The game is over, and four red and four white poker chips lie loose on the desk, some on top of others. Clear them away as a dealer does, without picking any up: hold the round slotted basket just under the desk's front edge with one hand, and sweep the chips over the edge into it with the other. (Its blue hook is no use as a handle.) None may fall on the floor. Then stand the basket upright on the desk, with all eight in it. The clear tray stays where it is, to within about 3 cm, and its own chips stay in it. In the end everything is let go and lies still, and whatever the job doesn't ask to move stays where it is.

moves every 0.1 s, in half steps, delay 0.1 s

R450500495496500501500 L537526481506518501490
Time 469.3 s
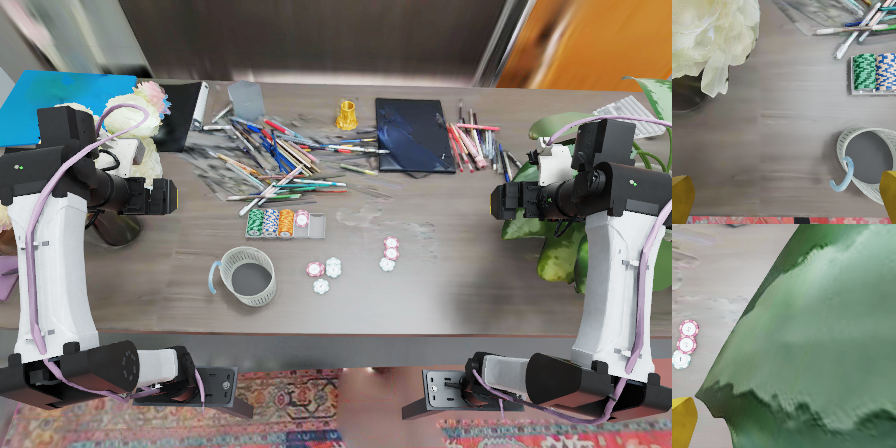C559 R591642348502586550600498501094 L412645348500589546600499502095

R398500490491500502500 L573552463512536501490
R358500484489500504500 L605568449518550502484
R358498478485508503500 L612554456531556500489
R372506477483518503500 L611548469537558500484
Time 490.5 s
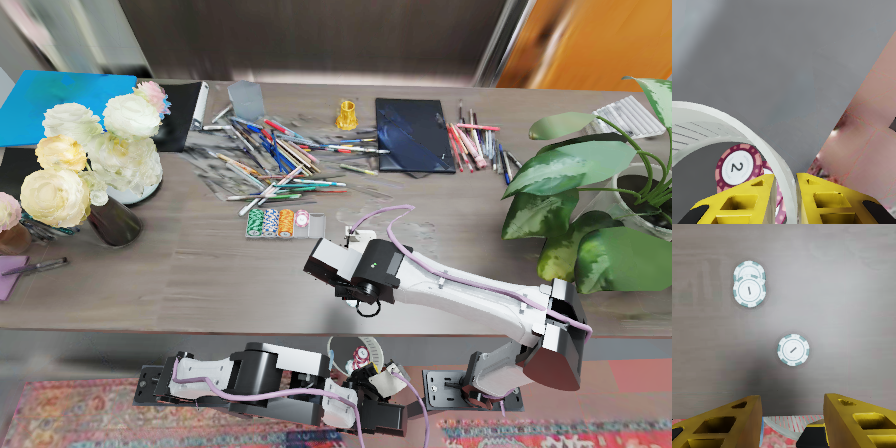C559 R516686328503592540600498497030 L527745292532572561557537427010

R489626563499490504500 L513474495498500489500
R481620559500488508500 L520470494499500487500
R477602542500488508500 L518470494498500489500
R476586526500490508500 L516472493498500491500
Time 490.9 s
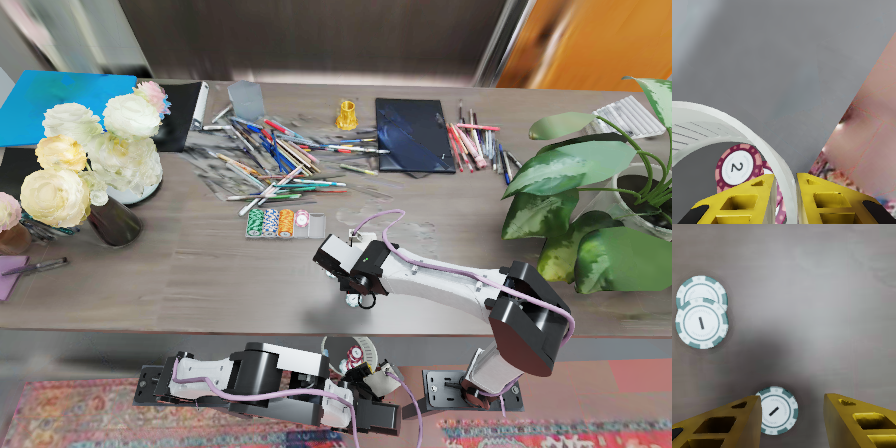C559 R518703336506592539600495497030 L527745292532572561558536427010

R477566511500490508500 L511476496500498492500
R481554502500492508500 L505488497
R488544497499492506500
R491538496497494503500
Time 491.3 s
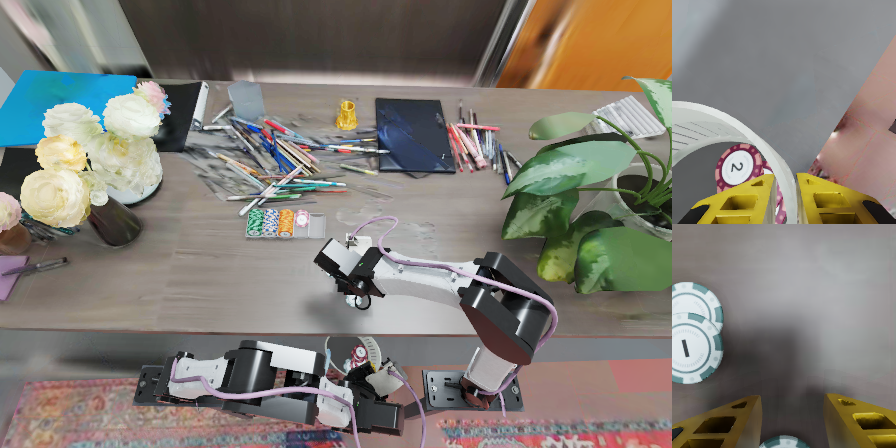C559 R516713339503591541600498499030 L529742292535571561560534427010

R497534487495494503500 L498504498
R500534480496494501500 L498504498
R505530466494494501500 L498504500
R503524458494494501500 L498504500
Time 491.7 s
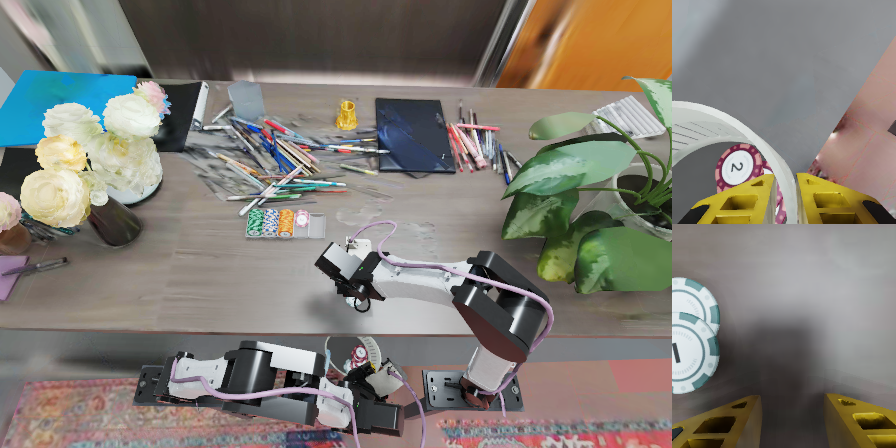C559 R517717338502591542600499499030 L529742291535571562560533427010

R501516447496496501500 L498504502
R506516434492496500500
R509514422490496500500 L498504500
R512516417490498498500
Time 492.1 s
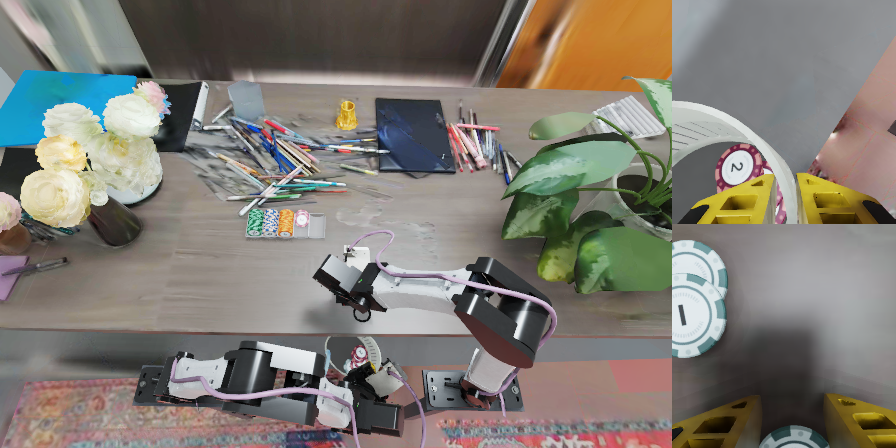C559 R515717333499590544600500501030 L529742292535571562560533427010

R516516407490500498500
R519516402489502496500
R525516405489502496500
R528516410489504494500
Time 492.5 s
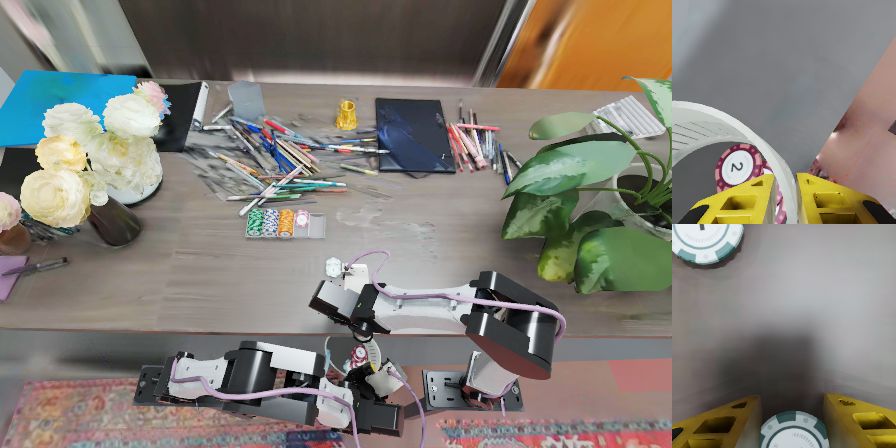C559 R513717321497590544600502504030 L529742292535571562560534427010

R531516415489504494500
R532514417489504494500
R528496436489506494500
R523476458490506492500
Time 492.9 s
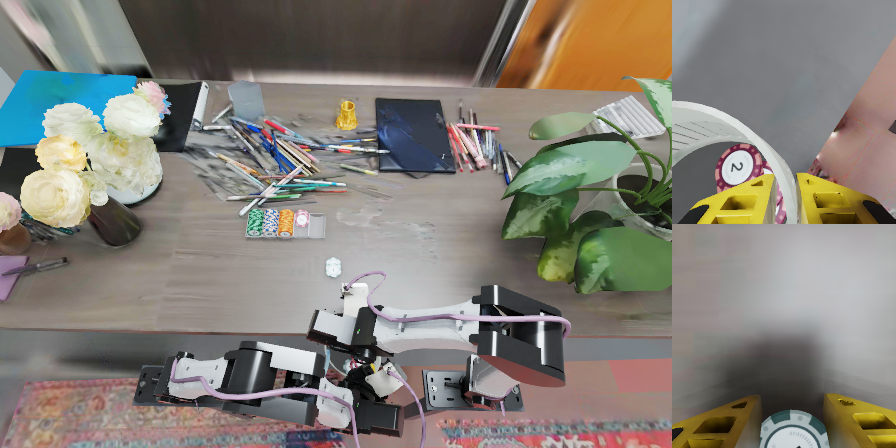C559 R513717310496590544600502504030 L529742291535571562560534427010

R512450521491502492500
R492426574493496496500
R474438619494490499500
R469464636495478495500
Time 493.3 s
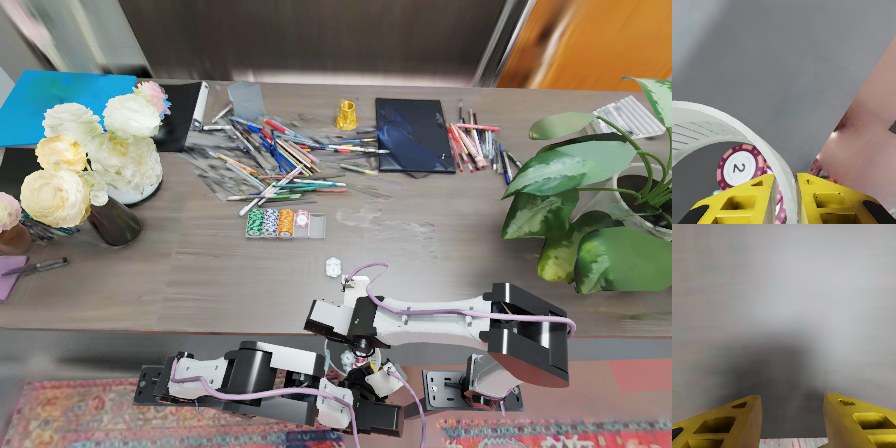C559 R512707321498590543600503498030 L529742291535571562560534427010

R461492635494470490500
R455512635492464490500
R444510637491464494500
R436502644494462499500
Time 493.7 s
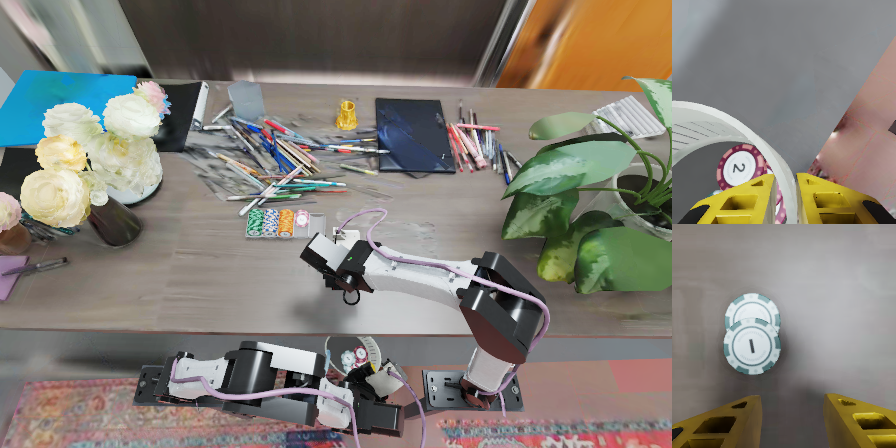C559 R508706343500591542600499503030 L529742291535571562560534427010

R446524607496468501500
R461552565494472499500
R482566519493478496500
R480562500492482498500
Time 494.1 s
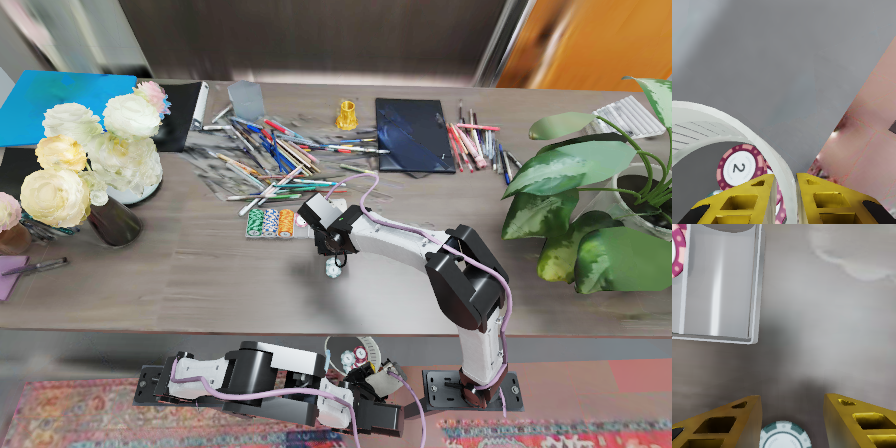C559 R503711362497591540599497513030 L529742291535571562560534427010

R482540498497488503500
R486534497497490505500
R493536486495492503500
R499538477494492501500
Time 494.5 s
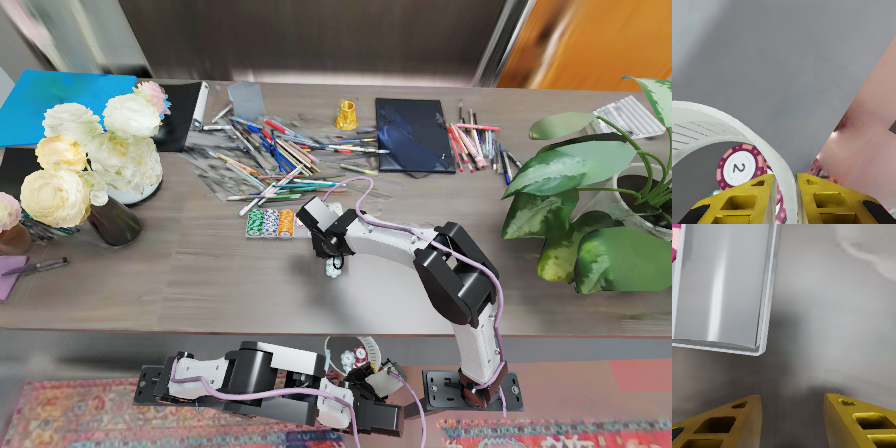C559 R501714363495591541599499516030 L529742291535571562560534427010

R504536464494494501500
R505530456496494501500
R504518444495494503500
R509516428494494501500
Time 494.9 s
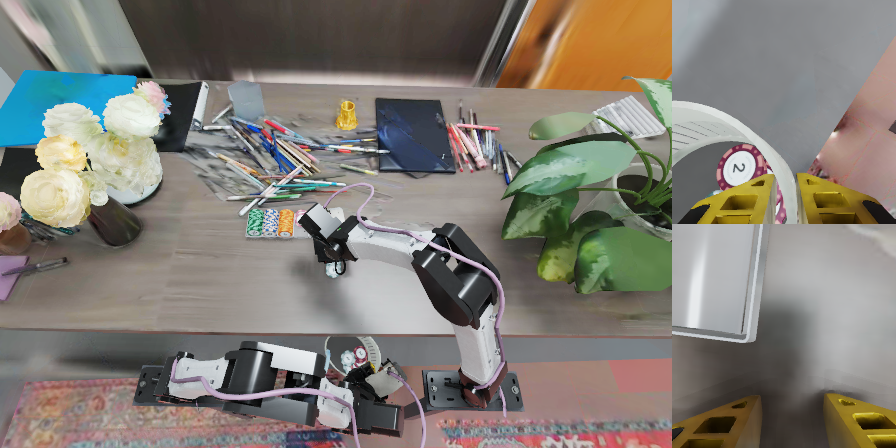C559 R502717361494590542599499516030 L529742291535571562560534427010

R515516413490494500500
R520516408490494498500
R525516401490496498500
R528516398490498498500
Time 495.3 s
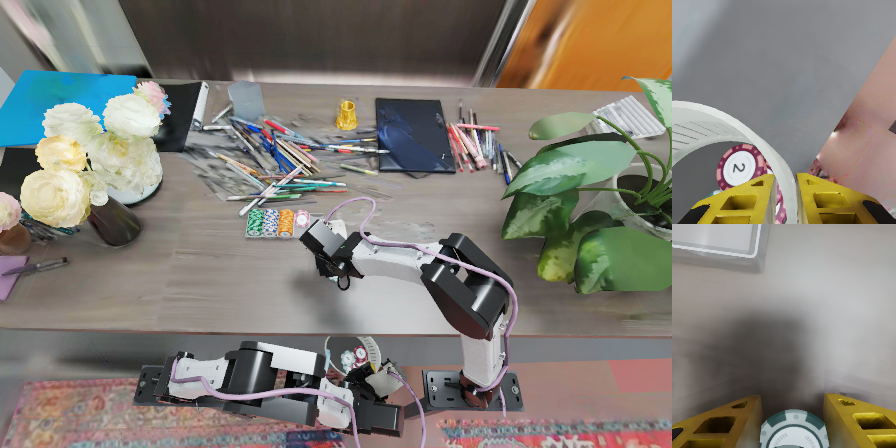C559 R503717351492590543598500518030 L529742291535571562560534427010

R529516394490498498500
R531516394490500498500
R533516395490500498500
R534516397490502498500
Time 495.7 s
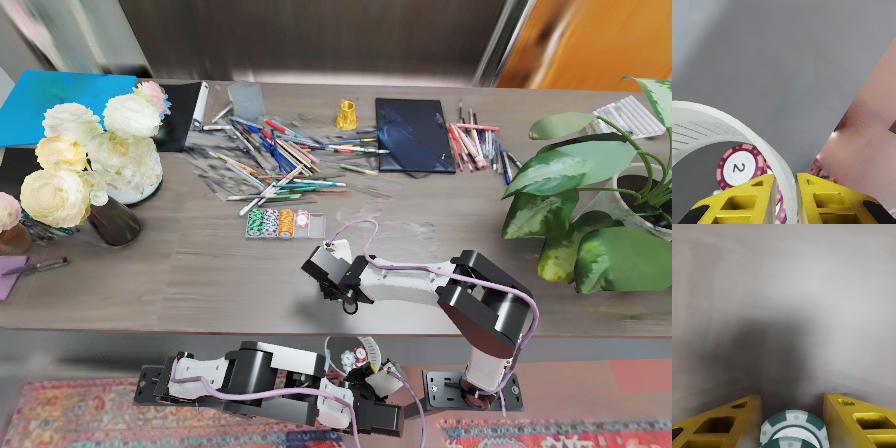C559 R506717335491590543598500520030 L529742291535571562560534427010

R536516397491502496500
R538516398491502496500
R541516403491502494500
R543516407491504494500
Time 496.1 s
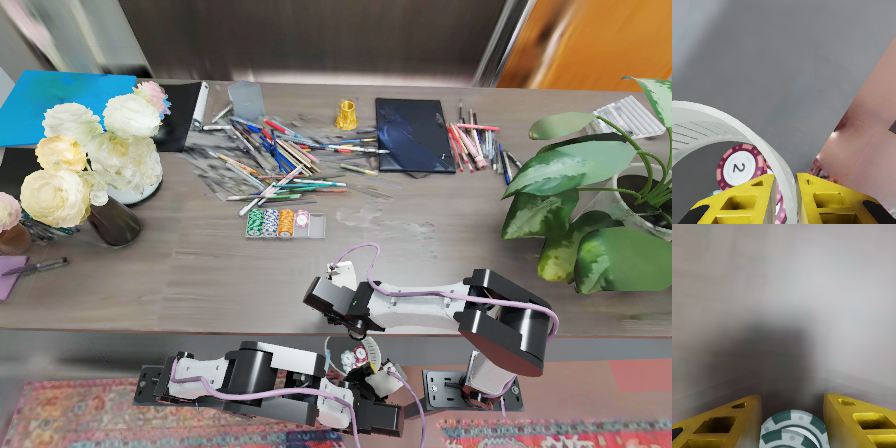C559 R508717321489590543598502521030 L529742291535571562560534427010

R544516411491504494500
R545514414491504494500
R538496437491504492500
R527476461491504492500
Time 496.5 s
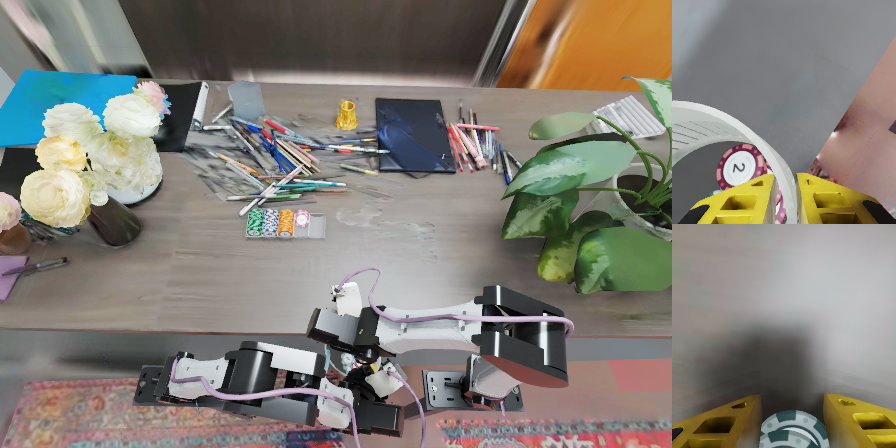C559 R510717311489590542598502521030 L529742291535571562560534427010

R529436496493508492500
R525398518495508497500
R547376527496514499500
R578378527495518497500
